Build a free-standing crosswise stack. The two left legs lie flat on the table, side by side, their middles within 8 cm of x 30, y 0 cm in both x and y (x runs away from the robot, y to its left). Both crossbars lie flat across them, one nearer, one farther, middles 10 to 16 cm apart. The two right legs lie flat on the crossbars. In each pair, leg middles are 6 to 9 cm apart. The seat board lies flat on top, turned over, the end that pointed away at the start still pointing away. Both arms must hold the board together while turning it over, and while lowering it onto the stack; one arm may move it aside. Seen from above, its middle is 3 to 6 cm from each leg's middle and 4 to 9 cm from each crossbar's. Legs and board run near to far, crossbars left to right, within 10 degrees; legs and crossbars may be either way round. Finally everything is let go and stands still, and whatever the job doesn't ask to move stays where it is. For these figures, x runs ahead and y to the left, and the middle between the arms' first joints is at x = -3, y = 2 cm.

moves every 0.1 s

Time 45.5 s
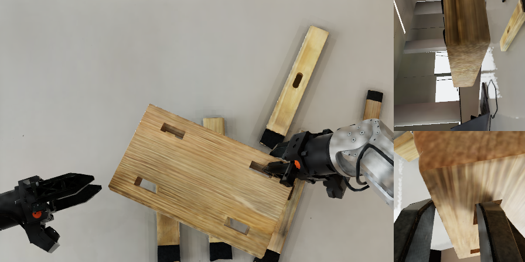C573 R525696297447584511456484411021e570640257 L466697290595502530498600501069e425660251

R499497502 L501499498e497504495
R501499502 L502499498
L503499498
L502501498
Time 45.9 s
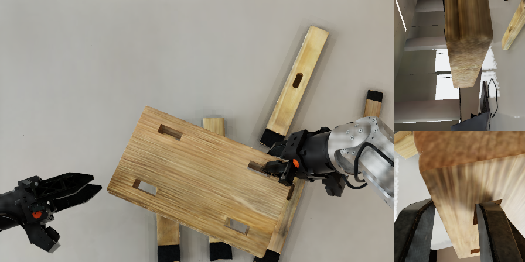C573 R524696297447584510459484410021e570640258 L466696290595501531499600501069e425661250

L501501498
hold
hold
hold
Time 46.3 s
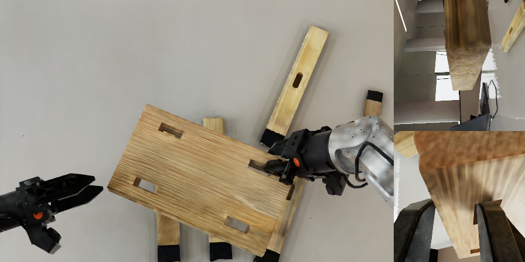C573 R524696298447584510458484411021e570640258 L467696290595501531499600500069e425661250

hold
L511502502500500499500
L523504505500500498500
L530502509501499497500
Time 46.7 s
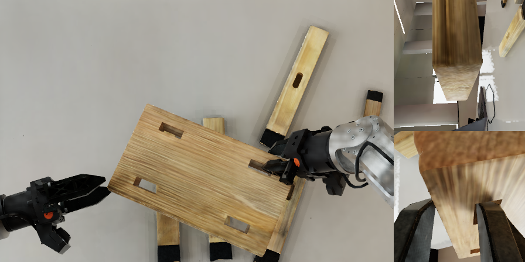C573 R524696298446584510458484411021e570640258 L470698290596501529499600499069e425662250

L532499511501498497500
L528497510501498498500
L524497509
L514496507501499498460
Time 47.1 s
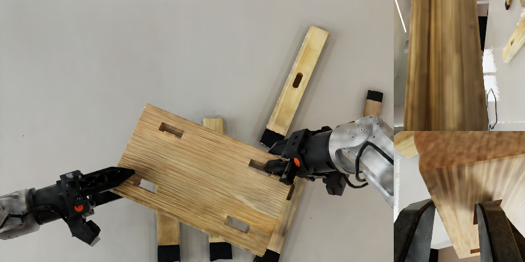C573 R524696298446584510458484411021e570640258 L480699293595500530500600499069e427663253

L507495505501499498460
L502496504501499499460
L502496503501499499463
L501498503501499500474
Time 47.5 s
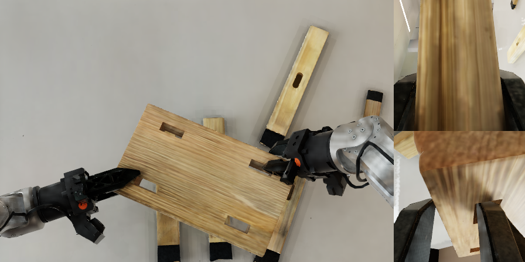C573 R524696298446584510458484411021e570640257 L481698293595498531502600500026e427664254

L501499503500499500474
L501499502500499500475
hold
hold
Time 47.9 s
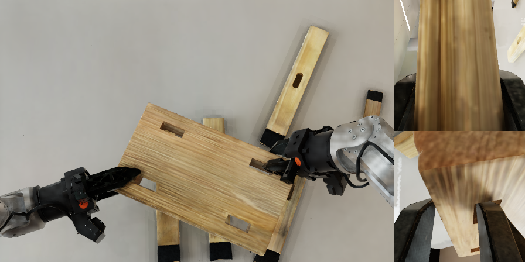C573 R525696298447584511457484411021e570640257 L481698294595498531502600500026e427664253

hold
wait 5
R499499499500500501514
R499499499500500501507
hold
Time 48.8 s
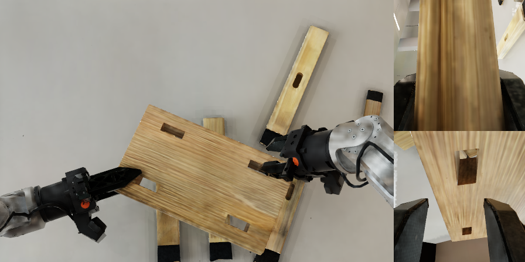C573 R523695298444582511459484410029e570640257 L481700294595503532497600499026e427664254

R504504499 L501490499501501495490
R504504499 L501493499501501497490
R504503499 L501496500
R503503499 L501496500
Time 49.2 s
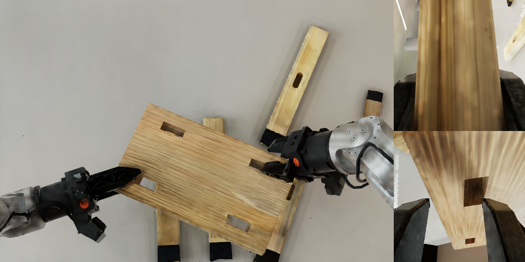C573 R524695298445583511458484411028e570640257 L481699294595500532500600500026e427664254

R508493498 L500498500
R513484497
R522482498500506498522
R529486501499512498522
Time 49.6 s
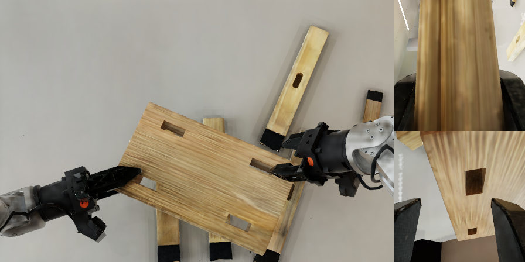C573 R528690297445583513454484412043e572640253 L481698294595499531501600501026e427663253

R540496503497524498512 L490501504500494500490
R547504506496534497500 L480502509499487500490
R550513510496540496500 L466502516499477500490
R548520511496541496500 L458502521498471500490
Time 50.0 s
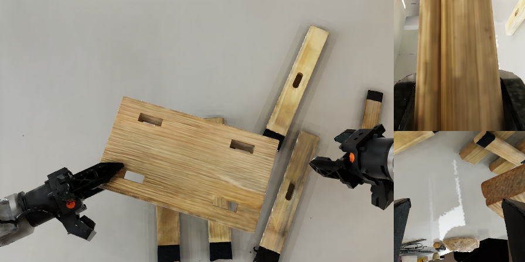C573 R545691301459585531423485438049e576641247 L473698297588499547500600501026e425662249

R547531516497542495500 L452504523498467500490
R546539520497543495500 L451506523498466500490
R542546525499542494500 L450507522498466500490
R540549529500541493500 L449507523498466500490
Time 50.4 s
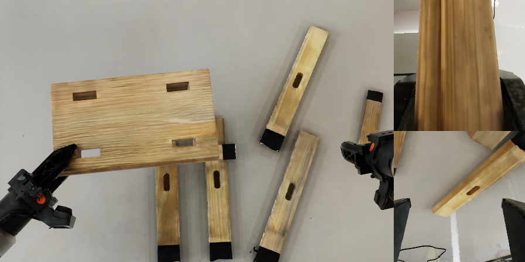C573 R559704307482589541403491478049e576644249 L458699303567500574500600500026e422661243

R535544528501537493500 L450509522499466500490
R533537526502533494500 L451510521499466501490
R526525520503525495500 L457510518499469501490
R522518515503519496500 L463509516499473501490
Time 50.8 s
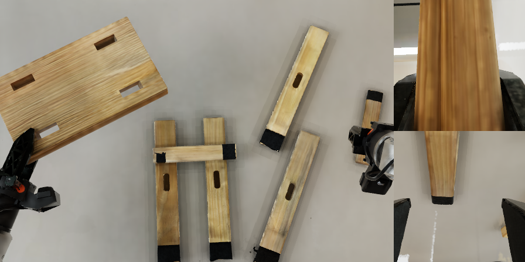C573 R568720315506590543401499515049e572650260 L442701310533500594500600500026e422662242

R514508509502511498500 L472508512499480500490
R508502505501506499500 L477506509499484501490
R505499502501503500500 L486504504499491501490
R503500501 L493502501500496501490
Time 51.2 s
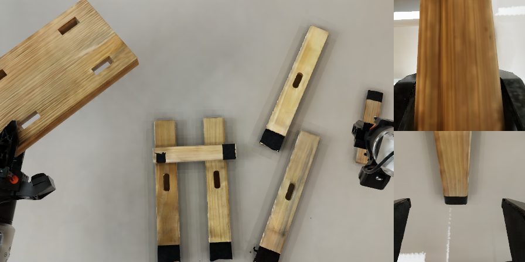C573 R571722317511589543403501523049e571651262 L434703313514500599500600500026e422663243

R503500501 L497502499
R503500500 L498502499
R502500500 L498501500
L498501500
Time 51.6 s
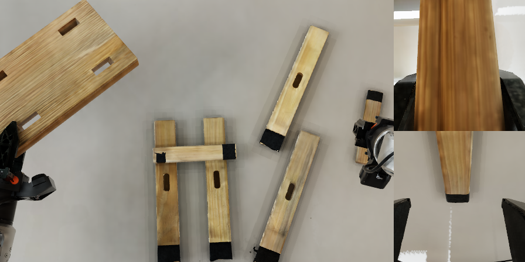C573 R571722317511589544403500524049e571651262 L434703313513501599500600499026e422664243

hold
hold
hold
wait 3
R503511506500499500500
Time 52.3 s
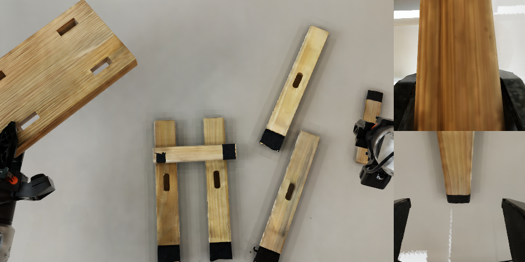C573 R572722317511589544403500525049e571652262 L434703313513501599500600499026e422664243

R505522513500498500500
R506527516
R507523515
R506519510
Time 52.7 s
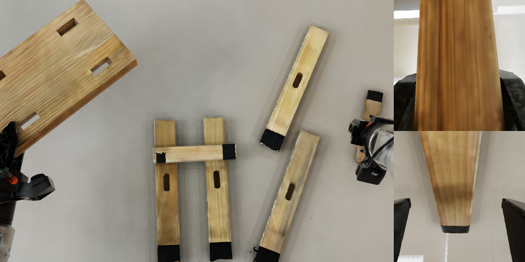C573 R572733321510590543403501523049e567659267 L434703313513501599500600499026e422664243

R504516506
R502508504501499499460
R501502503501499499460
R501499502501499499464
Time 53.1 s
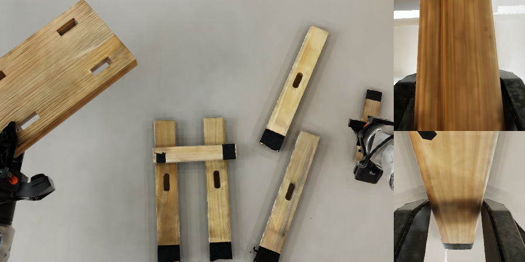C573 R573736322510589544403500523026e566662269 L434703313513501599500600499026e422664243

R501499500500499499475
R500500500500499500475
R500500499500500500475
R500486499
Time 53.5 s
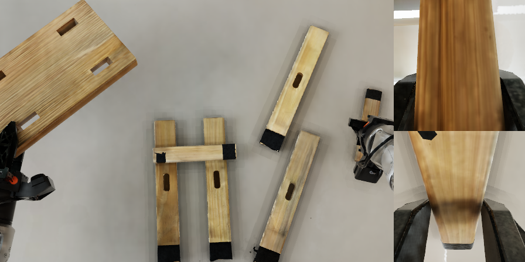C573 R573735322510589544403500523026e566661268 L434703313513501599500600499026e422664243

R500472499
R488464494499492500490
R475467487498485500490
R456483476498472499490
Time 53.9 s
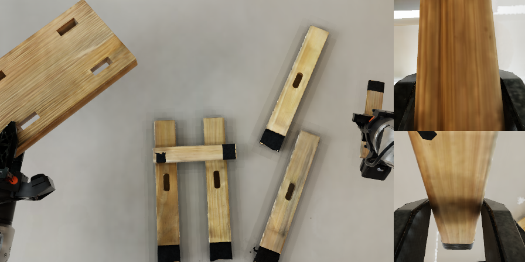C573 R569723320506589546401500513026e569653264 L434703313513501599500600499026e422664243

R441496470498463499490
R435502468499457499490
R434500471500455500490
R437500471501455500490
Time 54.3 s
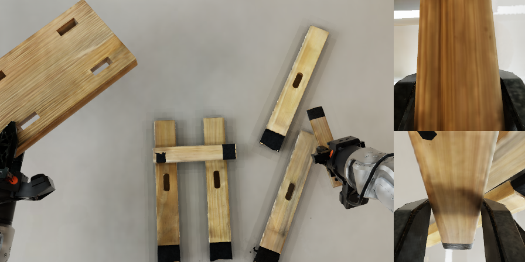C573 R549723308485590542406500466026e572649260 L434703313513501599500600499026e422664243

R438499471501456500490
R440499471501456500490
R440499470501456501490e493502511
R440499470501456501490e489504515
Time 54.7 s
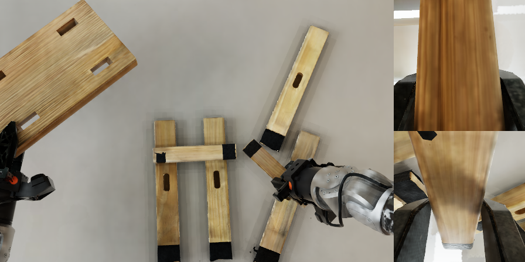C573 R530723297466590529435500424026e569648263 L434703313513501599500600499026e422664243

R439498470501456501490
R439497469501457500490
R441497469501459500490
R446498472501464501490
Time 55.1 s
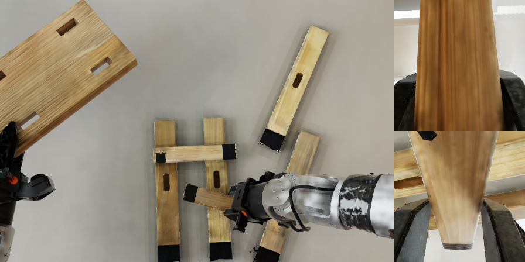C573 R510723286456590508480499402026e561649271 L434703313513501599500600499026e422664243

R453499476501469501490
R469505485501480501490
R482509494502489501490
R492507499501496502490
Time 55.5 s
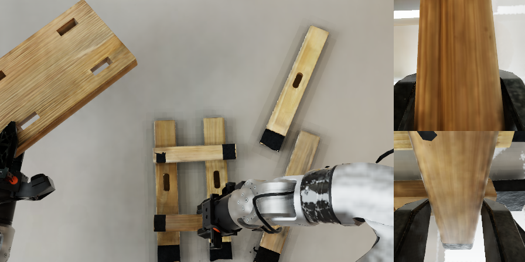C573 R501726280456590497503498400026e553651275 L434703313513501599500600499026e422664243

R494502500501498502490
R497499500
R497499499
R497499499
R497499498
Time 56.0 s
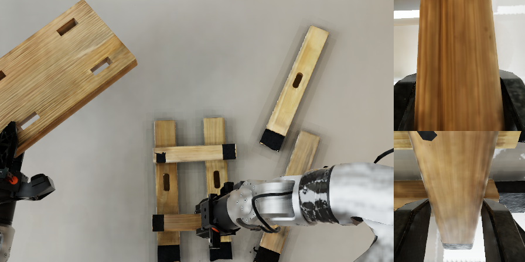C573 R500727280455589497503499400026e553652276 L434703313513501599500600499026e422664243

R497499499
R497499499
R498499499
hold
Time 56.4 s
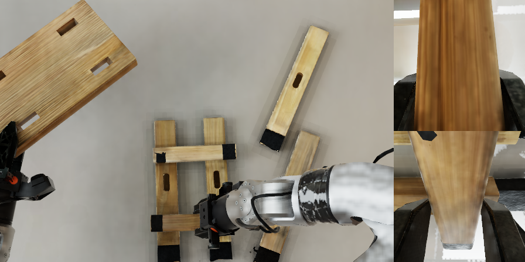C573 R500726280455589497504499400026e552652276 L434703313513501599500600499026e422664243

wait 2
R500504500
R501508500
R501510501
R502510503
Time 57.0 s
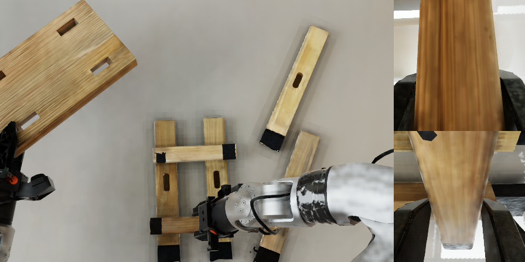C573 R499728279454589497505499400026e552654276 L434703313513501599500600499026e422664243

R503507502501500499515
R502504502501500499515e496498501
R502502501500501499512e496496501
R502501501
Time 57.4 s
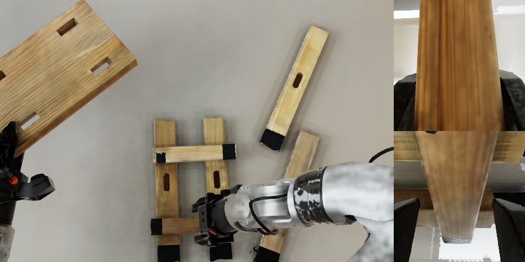C573 R499730279454589497506500400039e551654277 L434703313513501599500600499026e422664243

R503501501
R502501502
R502500502
R502485501
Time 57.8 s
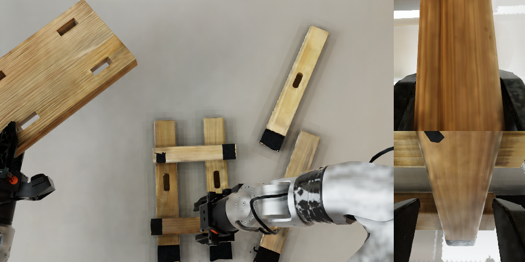C573 R500729280455589498504500400039e552653276 L434703313513501599500600499026e422664243

R503471500
R510464502499508500519
R515465505499516501519
R523479512498528501510
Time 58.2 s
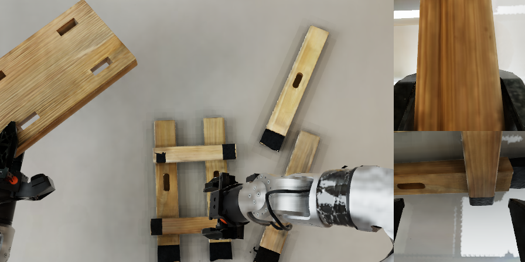C573 R504717284454589506490502401057e557645272 L434703313513501599500600499026e422664243

R528492517499536501500
R531501518498541501500
R532504515498542500500
R531505510497542500500
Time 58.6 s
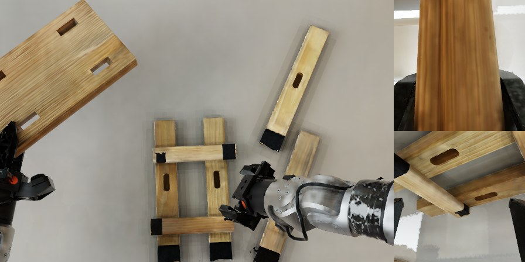C573 R514716292462588528444502417057e564645266 L434703313513501599500600499026e422664243

R529505507497542501500
R528507502496543501500
R526507500496543500500
R525507496496543500500
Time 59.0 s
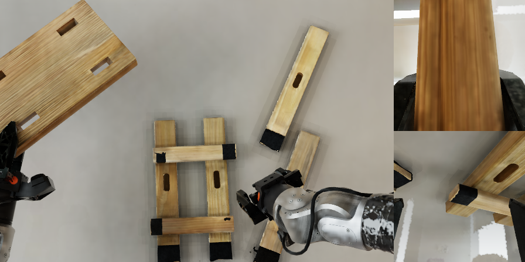C573 R524718294481589541410501456057e568647264 L434703313513501599500600499026e422664243

R524507495496544500500
R523507494497543501500
R522506494497542501500e504518502
R520505494498537501500e503517502
